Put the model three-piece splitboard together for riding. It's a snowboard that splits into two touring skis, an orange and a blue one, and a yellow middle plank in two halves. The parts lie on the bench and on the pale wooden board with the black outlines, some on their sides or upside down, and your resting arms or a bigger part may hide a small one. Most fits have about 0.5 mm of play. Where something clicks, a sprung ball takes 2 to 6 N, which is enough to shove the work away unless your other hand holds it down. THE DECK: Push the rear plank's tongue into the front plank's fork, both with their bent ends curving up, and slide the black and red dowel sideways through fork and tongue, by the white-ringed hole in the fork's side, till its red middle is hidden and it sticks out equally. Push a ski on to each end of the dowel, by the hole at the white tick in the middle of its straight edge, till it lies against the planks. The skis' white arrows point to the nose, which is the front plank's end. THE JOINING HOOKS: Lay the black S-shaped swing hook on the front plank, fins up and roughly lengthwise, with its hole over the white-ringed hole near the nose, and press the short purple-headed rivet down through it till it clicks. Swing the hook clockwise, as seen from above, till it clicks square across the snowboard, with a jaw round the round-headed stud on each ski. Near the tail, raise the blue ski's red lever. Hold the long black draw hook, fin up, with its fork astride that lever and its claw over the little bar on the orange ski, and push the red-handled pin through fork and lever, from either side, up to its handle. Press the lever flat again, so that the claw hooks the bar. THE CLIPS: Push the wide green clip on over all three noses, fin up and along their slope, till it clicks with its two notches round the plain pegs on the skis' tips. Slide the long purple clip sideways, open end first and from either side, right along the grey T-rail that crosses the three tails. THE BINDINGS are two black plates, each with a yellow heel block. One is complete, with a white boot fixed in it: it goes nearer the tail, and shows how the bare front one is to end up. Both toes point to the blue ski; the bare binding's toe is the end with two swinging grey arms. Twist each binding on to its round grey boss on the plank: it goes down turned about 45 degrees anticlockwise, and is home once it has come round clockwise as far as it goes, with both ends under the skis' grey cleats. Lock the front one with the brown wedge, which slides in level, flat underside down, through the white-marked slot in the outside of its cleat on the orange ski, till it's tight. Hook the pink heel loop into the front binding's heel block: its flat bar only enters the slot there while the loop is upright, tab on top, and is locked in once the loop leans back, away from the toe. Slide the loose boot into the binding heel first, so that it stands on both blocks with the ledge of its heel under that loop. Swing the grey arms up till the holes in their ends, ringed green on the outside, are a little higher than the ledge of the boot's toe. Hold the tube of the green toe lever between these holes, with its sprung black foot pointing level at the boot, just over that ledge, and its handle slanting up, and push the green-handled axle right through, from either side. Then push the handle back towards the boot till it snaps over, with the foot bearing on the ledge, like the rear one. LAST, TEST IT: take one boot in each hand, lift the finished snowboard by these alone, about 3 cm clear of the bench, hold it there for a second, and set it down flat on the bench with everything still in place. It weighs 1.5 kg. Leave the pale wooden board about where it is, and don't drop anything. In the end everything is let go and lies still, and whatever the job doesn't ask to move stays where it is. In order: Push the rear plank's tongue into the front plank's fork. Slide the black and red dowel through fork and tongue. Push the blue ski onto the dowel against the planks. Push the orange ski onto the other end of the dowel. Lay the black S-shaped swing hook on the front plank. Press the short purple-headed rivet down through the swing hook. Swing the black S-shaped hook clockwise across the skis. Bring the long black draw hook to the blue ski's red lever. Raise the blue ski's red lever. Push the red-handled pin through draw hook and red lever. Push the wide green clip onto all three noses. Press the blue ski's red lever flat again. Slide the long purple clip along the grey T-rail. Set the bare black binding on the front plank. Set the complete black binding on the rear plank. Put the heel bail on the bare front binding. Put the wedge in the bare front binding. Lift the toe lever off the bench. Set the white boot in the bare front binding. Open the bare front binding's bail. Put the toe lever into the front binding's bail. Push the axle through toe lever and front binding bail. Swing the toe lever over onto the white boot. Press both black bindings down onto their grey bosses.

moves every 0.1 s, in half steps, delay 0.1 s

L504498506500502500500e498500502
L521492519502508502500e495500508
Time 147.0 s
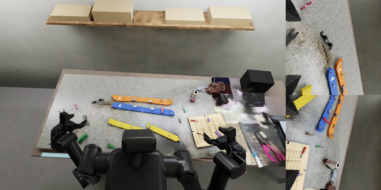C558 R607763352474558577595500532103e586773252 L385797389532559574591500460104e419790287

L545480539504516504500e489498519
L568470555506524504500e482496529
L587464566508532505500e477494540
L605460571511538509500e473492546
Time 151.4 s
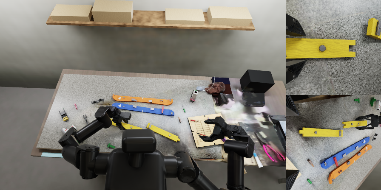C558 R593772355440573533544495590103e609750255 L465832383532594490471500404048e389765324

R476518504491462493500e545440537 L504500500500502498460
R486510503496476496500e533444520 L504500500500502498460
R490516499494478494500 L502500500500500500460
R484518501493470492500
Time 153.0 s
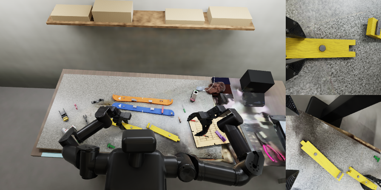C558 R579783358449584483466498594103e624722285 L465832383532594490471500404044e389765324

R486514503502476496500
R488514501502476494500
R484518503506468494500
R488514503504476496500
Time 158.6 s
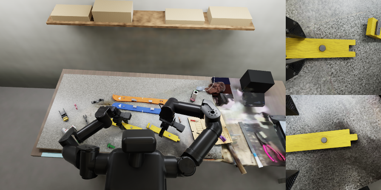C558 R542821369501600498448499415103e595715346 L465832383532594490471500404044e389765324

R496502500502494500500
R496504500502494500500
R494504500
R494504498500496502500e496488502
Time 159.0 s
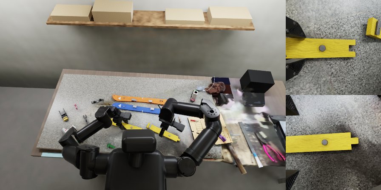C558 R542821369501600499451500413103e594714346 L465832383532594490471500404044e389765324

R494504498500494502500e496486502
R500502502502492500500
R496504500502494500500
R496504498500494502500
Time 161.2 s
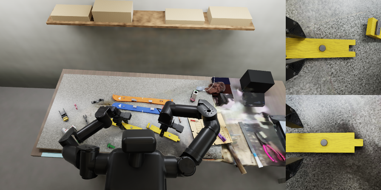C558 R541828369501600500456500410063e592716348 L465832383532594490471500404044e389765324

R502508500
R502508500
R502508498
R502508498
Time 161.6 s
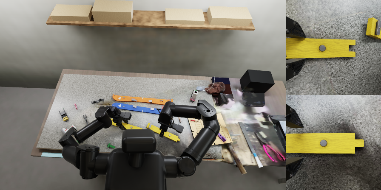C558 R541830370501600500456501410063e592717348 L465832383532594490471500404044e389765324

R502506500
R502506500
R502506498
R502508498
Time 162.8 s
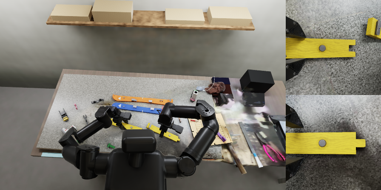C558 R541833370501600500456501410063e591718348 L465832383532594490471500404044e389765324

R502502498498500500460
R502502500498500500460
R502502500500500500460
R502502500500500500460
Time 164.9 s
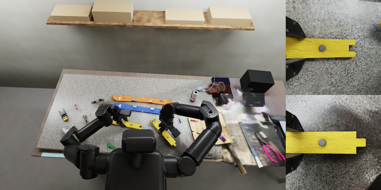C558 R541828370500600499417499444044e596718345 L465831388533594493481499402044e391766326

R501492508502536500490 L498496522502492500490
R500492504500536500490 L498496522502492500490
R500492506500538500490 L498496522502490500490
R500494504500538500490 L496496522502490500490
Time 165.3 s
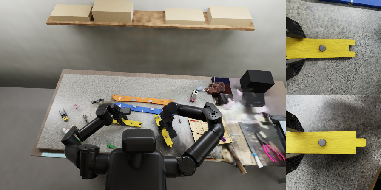C558 R541826372500600500406500466044e599718343 L464831391533594495486500401044e392766327

R498496504498536500490 L498496522502492500490
R498496504498536500490 L498496522502492500490
R498496506500536500490 L498496522500492500490
R498496506500536500490 L497500516500494500490
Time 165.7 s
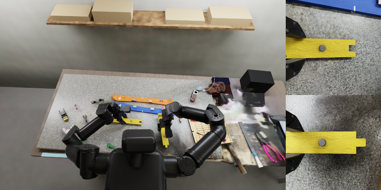C558 R541826373500600500400500492044e602719340 L464831395533594497492500400044e394767328

R496496506500538500490 L499500510
R497496508500538500490 L498502506
R494498506500536500490 L498504506
R495498508500536502490 L498502504
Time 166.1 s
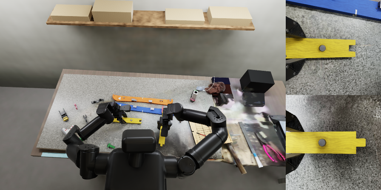C558 R541825375501600500402501520044e604720338 L464832396533594498493500400044e395767329

R495500508498536502490
R497500510500538500490
R495500510500536500490
R492502507498536500490
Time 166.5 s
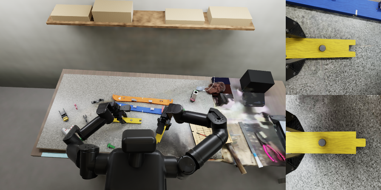C558 R540825378501600500411500546044e605722337 L464832396534594498493500400044e395767329

R495502510500538500490
R493504511500536502490
R491504511500536502490
R491504513500536500490e487506513
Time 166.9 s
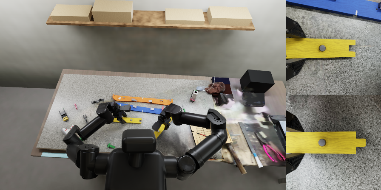C558 R540826380501600500427500569044e604724337 L464832396534594498493500400044e395767329

R489504513500534500490
R491504515500534500490
R491506515500536502490
R489508517500536502490
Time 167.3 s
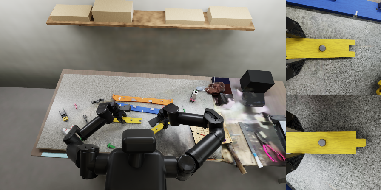C558 R539827383501600500448500585044e602726339 L464832396534594498493500400044e395767329

R491508517500538502490
R489506517500536502490
R491508517500534500490
R491504513500522500490
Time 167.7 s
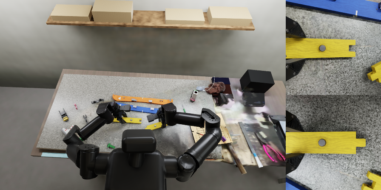C558 R538829387501600500473500596044e599730341 L464832396534594498493500400044e395767329

R491504511498518502490
R493504513500522502490
R493506515500524500490
R492504507500514500490
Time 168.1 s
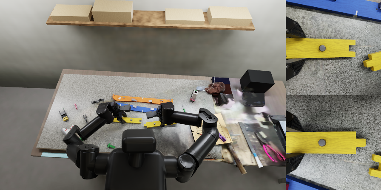C558 R538830389501600500489500599044e596733343 L464832396534594498493500400044e395767329

R493502509500512502490
R495502508500516502490
R495504510500516500490
R493504509500514500490
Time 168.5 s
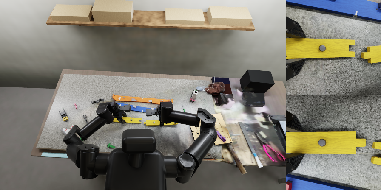C558 R537831391501600500501500600044e593736344 L464832396534594498493500400044e395767329

R493502509500512502490
R492502505498508502490
R492502501
R490502501
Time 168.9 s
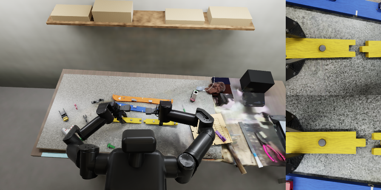C558 R537831392501600500506500600044e592738344 L464832396534594498493500400044e395767329

R492502501
R492500501
R492500501
R492500501
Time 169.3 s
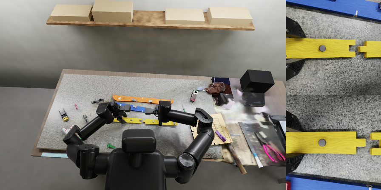C558 R535832392501600500506500600044e591738345 L464832396534594498493500400044e395767329

R494502500
R494502500
R492500501
R492500501
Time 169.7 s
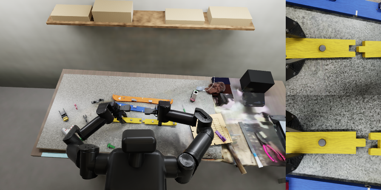C558 R535832392501600500506500600044e590738345 L464832396534594498493500400044e395767329

R492502501
R494502500
R494500500
R494500500
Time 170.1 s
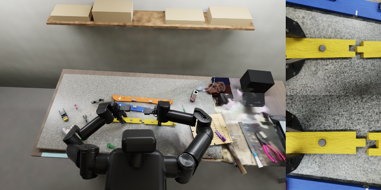C558 R534833392501600500506500600044e589739345 L464832396534594498493500400044e395767329

R496500500
hold
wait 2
R496500502
R496500502500502502490
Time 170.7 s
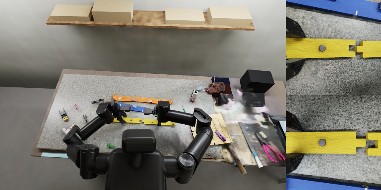C558 R534833392501600500507500600044e589739346 L464832396534594498493500400044e395767329

R494500500
R494500500
R494500500
R492500501
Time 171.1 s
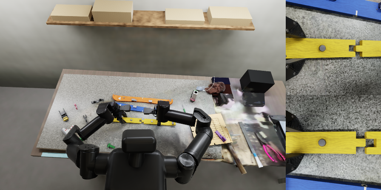C558 R533833392500600500507500600044e589739346 L464832396534594498493500400044e395767329

R492500501
R492500501
R492500501
R492500501
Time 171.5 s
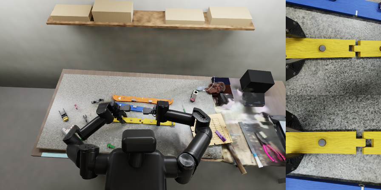C558 R531833392500600500507500600044e588740346 L464832396534594498493500400044e395767329

R492500501
R494500500
R494500500
R494500500
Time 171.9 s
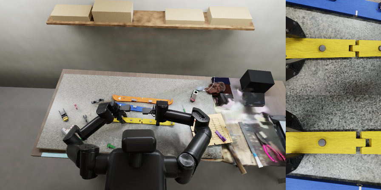C558 R530833393500600500507500600044e587740347 L464832397533594498494500400044e395767329

R492500499
R492498499
R494498500
R494500500
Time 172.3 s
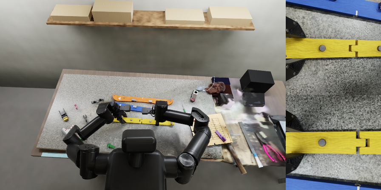C558 R530833393500600500507500600044e586740347 L464832397533594498494500400044e395767329

R492500501
R492500501e494490506
R494500498e494490506
R496498500
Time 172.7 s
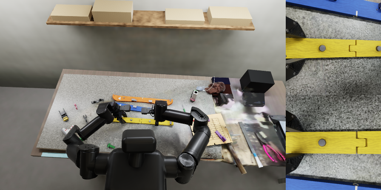C558 R528833393500600500508500600044e585740348 L464832397533594498494500400044e395767329

R496500500
hold
hold
hold
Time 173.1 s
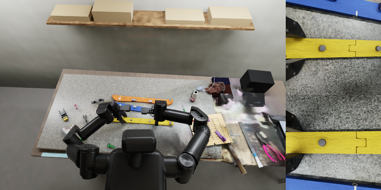C558 R528833393500600500507500600044e585739348 L464832397533594498494500400044e395767329

R496500498
R494500498
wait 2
R498500500500500500514
R498500500500500500514
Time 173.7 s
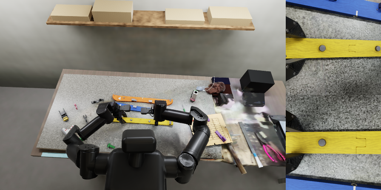C558 R528833393500600500508500600044e585739348 L464832397533594498494500400044e395767329

R498500498500500500513
R500500500500500500506
hold
hold
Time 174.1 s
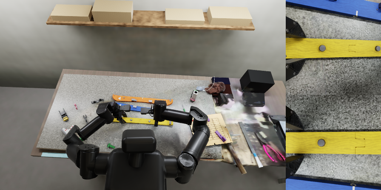C558 R527833393500600500507500600056e584739348 L464832397533594498494500400044e395767329

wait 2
R500488500
R500478500
R502470502
R502470502
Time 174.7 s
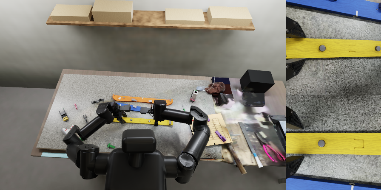C558 R527830392500600499507501600057e585738349 L464832397533594498494500400044e395767329

R502468502
R500470502
R500470502
R502470502
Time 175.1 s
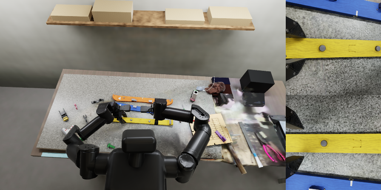C558 R527825392500600499507501600057e586735349 L464832397533594498494500400044e395767329

R502480502
R502490502
hold
hold
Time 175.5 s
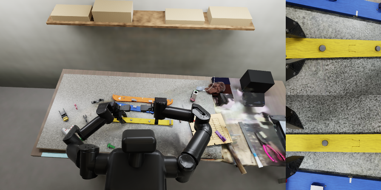C558 R527822393500600500507500600057e587733349 L464832397533594498494500400044e395767329

hold
R516498503e510494495
R559496512502504494500e529484486
R618492518503508488500e556468470
R667488514505510486500e583456448
R701482502505514484500e597448427
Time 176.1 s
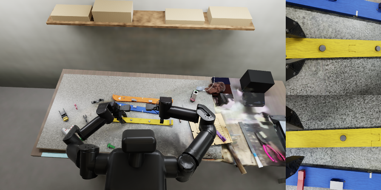C558 R543821395505600501510499599057e594729344 L464832397533594498494500400044e395767329

R715478477503518486500e600448407
R709478451501520490500e596452387
R691484428500522494500e585464374
R658492413498520500500e569478371
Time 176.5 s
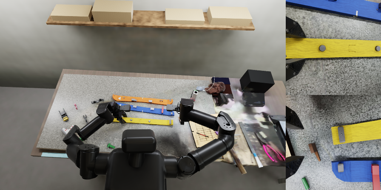C558 R584817389513599501522496597057e613720326 L464832397533594498494500400044e395767329

R620500407496518504500e551490376
R584506414497516508500e534500391
R549508432499512508500e520506416
R525506458498508506500e510506449
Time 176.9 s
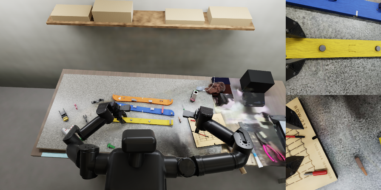C558 R608817370509600498535499594057e623718303 L464832397533594498494500400044e395767329

R507502483e503502480
hold
hold
hold
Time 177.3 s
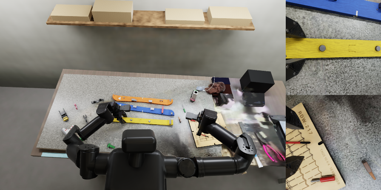C558 R608818368508600497536500593057e624718298 L464832397533594498494500400044e395767329

hold
R502508498500500500480
R502514498500500500480
R500522498500502500469
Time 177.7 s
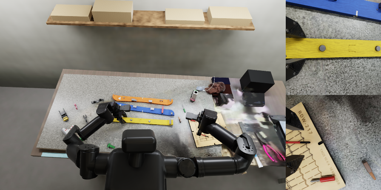C558 R609818368507600497536500593048e624718298 L464832397533594498494500400044e395767329

R500526498500500500479
R502526496500500498487
R502524496498500500495
R502518498
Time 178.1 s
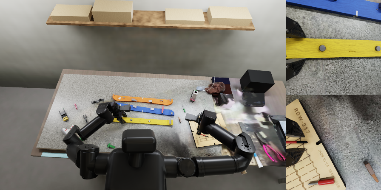C558 R609823368507600498537500593023e624719299 L464832397533594498494500400044e395767329

R502516498
R500518498
R500518498
R502512498
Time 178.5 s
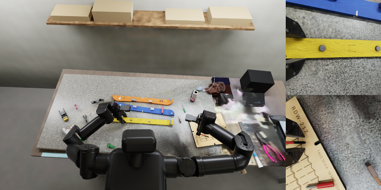C558 R609826368507600497537500593022e623719301 L464832397533594498494500400044e395767329

R500508498
R500508498
R500508498500500498478
R500504498500500498478
